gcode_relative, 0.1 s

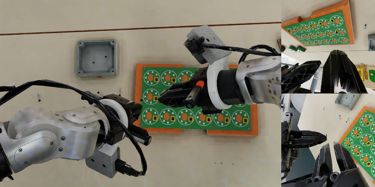R 308 -3 128, 2 83 -55, 71 -40 -58, 9. L 293 44 113, 38 -35 -86, 41 90 -18, 2. Camera 163 -12 690, 26 9 -96, 1 -100 -8

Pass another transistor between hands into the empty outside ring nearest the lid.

T1 G91 G1 X0.8 Y1.4 Z-0.1 A0.3 B1.7 C-1.3 S8.0
T2 G91 G1 X0.1 Y-1.8 Z0.0 A0.5 B-1.5 C-1.5 S0.0
